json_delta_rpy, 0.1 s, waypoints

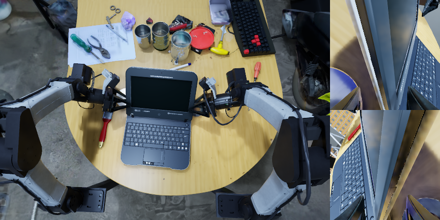R 354 -112 70, -9 90 -43, 70 -25 -67, 43. L 368 147 69, 0 -90 -43, -71 -30 64, 46. Camera 156 -11 723, 27 1 -96, 4 -100 0

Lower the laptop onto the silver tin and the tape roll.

{"right": {"position": {"x": 0.3, "y": -0.1, "z": -1.3}, "rotation": {"roll": -0.2, "pitch": -0.2, "yaw": 0.7}, "grip": 0.18}, "left": {"position": {"x": 1.5, "y": -0.1, "z": 1.2}, "rotation": {"roll": 0.0, "pitch": 0.0, "yaw": -0.3}, "grip": 0.20}}
